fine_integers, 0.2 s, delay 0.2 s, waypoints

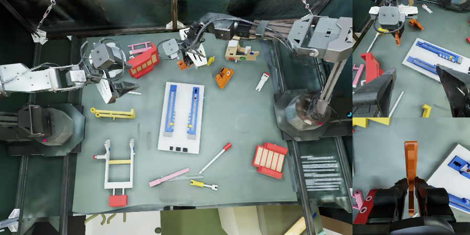R 219 -41 79, -7 25 -97, -95 -32 -1, 8. L 98 138 241, 28 -78 -56, -93 -36 2, 62. Camera -204 20 861, 26 -1 -97, -6 -100 -1
21942,-4056,7929,-24084,17324,3012,784,9838,13755,24061,19660,-13345,10215,6246

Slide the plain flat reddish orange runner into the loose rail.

20555,-4790,11034,-26791,13737,3958,0,9834,13763,24026,19599,-13383,10259,6280
